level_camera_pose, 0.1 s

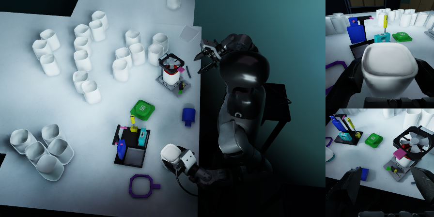R 158 891 836, -77 61 -18, -12 14 98, 80. L 37 998 461, -73 18 66, 67 -1 75, 72. Camera 1090, 0 83 56, 100 0 0
R540723459423561482488514598080 L509749365427518566567499575072

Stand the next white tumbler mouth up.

R527723445435560455474539589080 L508744367430517569571516569061
